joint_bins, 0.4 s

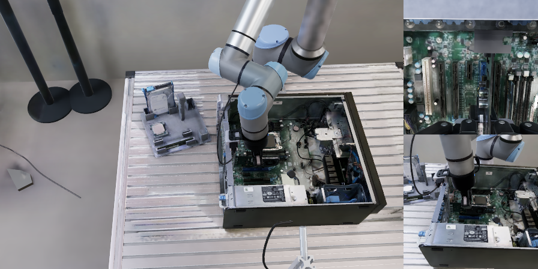R joints 54 -87 124 -121 -81 -124, 440 -97 105, 1 18 -98, -100 3 -1, 13. Camera 1026 -316 1158, -55 3 -83, 6 100 0

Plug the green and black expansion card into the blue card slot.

126 130 129 125 128 126 0
